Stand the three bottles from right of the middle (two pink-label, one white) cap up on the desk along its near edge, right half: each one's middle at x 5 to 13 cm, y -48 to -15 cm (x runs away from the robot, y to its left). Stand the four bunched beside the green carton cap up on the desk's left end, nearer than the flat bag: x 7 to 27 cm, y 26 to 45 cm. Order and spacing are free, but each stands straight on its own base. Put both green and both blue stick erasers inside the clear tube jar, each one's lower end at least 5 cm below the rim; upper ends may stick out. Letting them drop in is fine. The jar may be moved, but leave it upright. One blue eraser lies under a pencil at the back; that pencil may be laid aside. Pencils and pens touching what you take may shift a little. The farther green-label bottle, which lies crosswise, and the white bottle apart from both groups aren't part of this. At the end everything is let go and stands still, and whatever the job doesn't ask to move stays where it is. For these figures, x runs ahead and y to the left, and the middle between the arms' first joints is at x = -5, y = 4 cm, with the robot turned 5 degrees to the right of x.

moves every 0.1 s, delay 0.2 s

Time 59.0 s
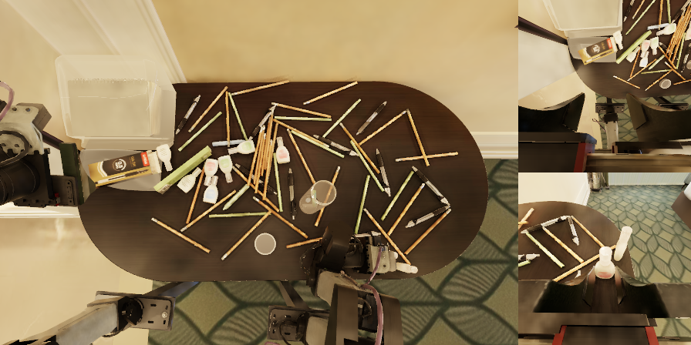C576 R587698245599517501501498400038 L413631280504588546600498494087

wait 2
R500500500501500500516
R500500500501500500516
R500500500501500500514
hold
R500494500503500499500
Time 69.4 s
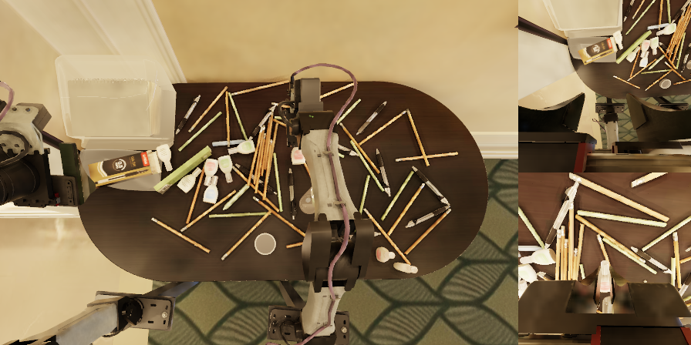C576 R531692324499592540600498506016 L413631280504588546600498494087

R579472485514515498490
R565479472511513498490
R553485462509511498490
R530493456506506499490
R515497457505503499490
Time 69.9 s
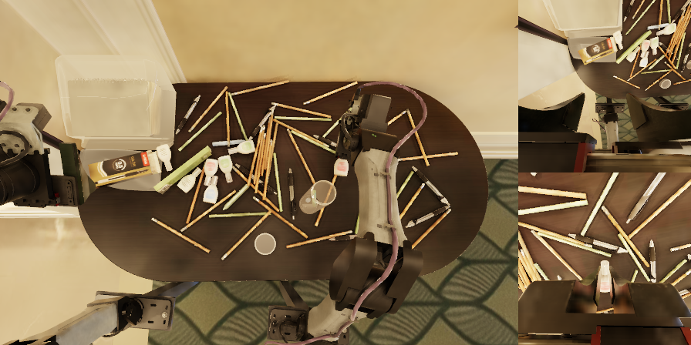C576 R562691313510591541598497482016 L413631280504588546600498494087

R506500464505501499490
R504501469505501500490
R505502482504502500490
R507502491503502500490
R507499501504501500490
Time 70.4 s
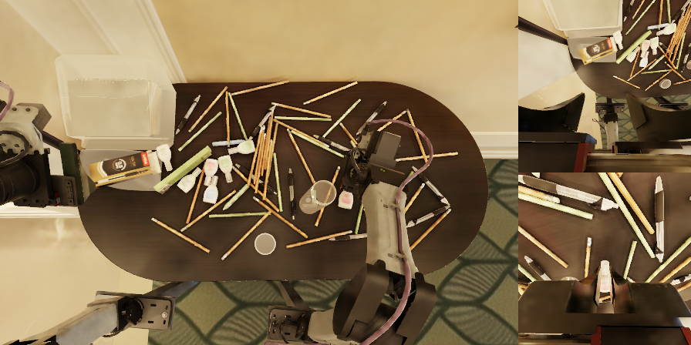C576 R564698292510594532597498477016 L413631280504588546600498494087

R507501503503501500490
R507502503503501500490
R507503503
R507501503504501500490
R507498504504501500490
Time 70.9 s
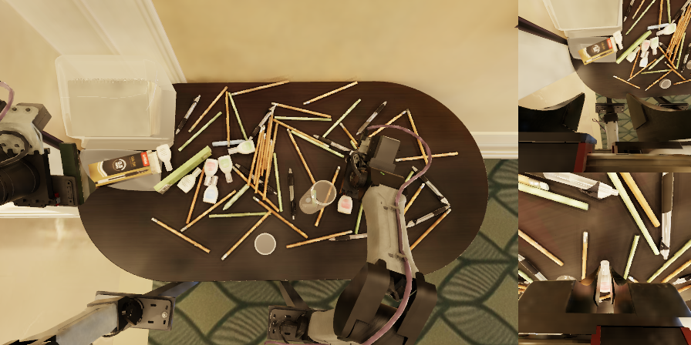C576 R564700290509595530597498477016 L413631280504588546600498494087

R507498504504501500490
R507498504504501500490
R507497504505501499490
R507497504504501499490
R504498503503500499490
R501498501
hold
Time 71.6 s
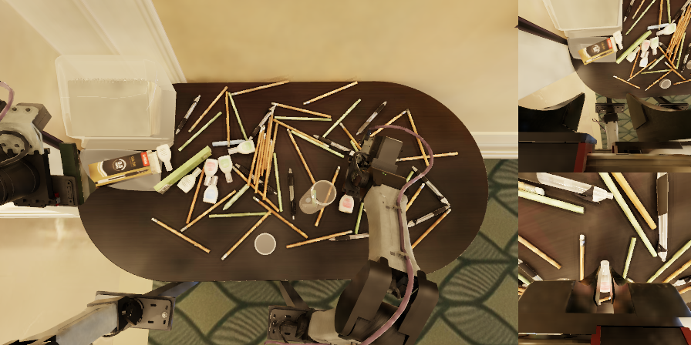C576 R566701291510595531597498476016 L413631280504588546600498494087

R499498499
R500497499
R500497500
R500496500
R500496500
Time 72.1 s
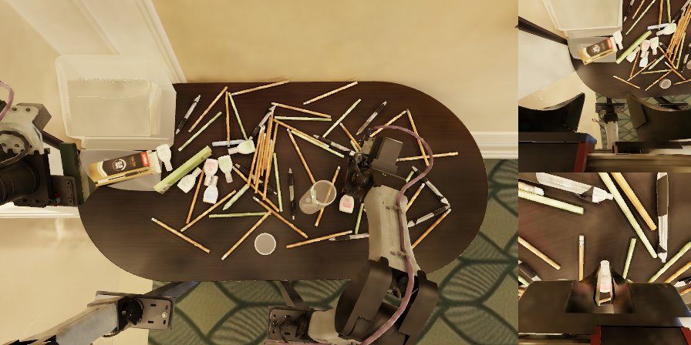C576 R566701291509594532597498476016 L413631280504588546600498494087

R500496500
R500496500
R500497500
R500498500
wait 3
R500500500500500500524
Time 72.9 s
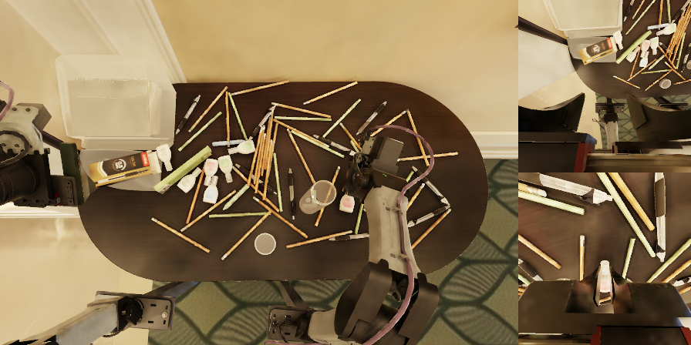C576 R566700291510594532597498476016 L413631280504588546600498494087

R500500499500500500524
R500500499500500500521
hold
R498500489495501501500
R496499477490502502500
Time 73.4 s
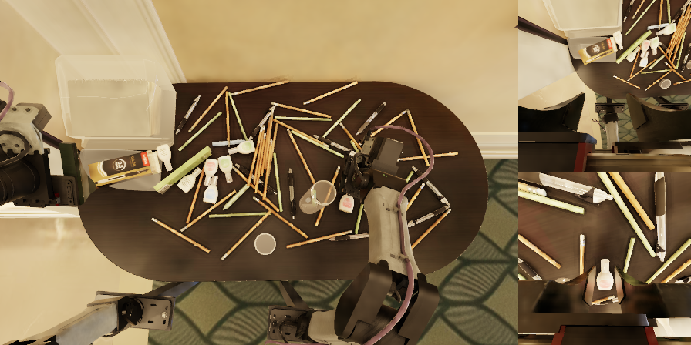C576 R566700291510594532597498476039 L413631280504588546600498494087

R493497468475502506500
R492495461460502509500
R496495472454502510500
R495504473450501511500
R495512472453501509500
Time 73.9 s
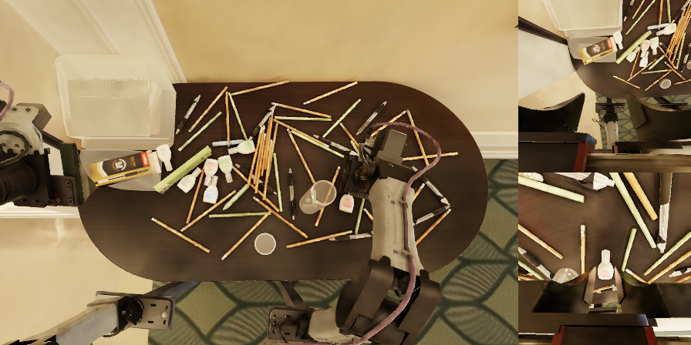C576 R565696290505598519597500476039 L413631280504588546600498494087

R496510475459500507500
R496511484473500504500
R496512491484500502500
R495512487487500501500
R495513487488500501500
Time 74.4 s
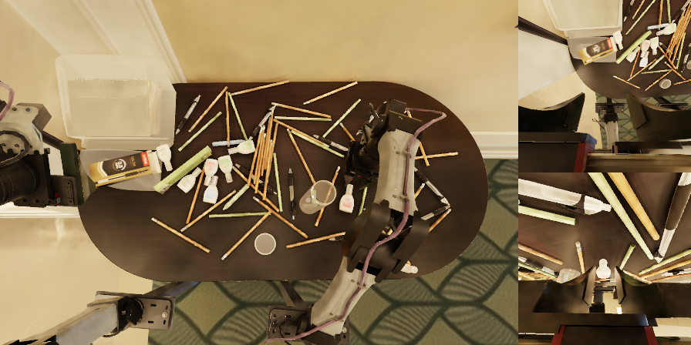C576 R568699293496599488597501476039 L413631280504588546600498494087

R495514487488500501500
R494515486487500501500
R494515486487500501500
R495514486488500501500
R494512485488500501500
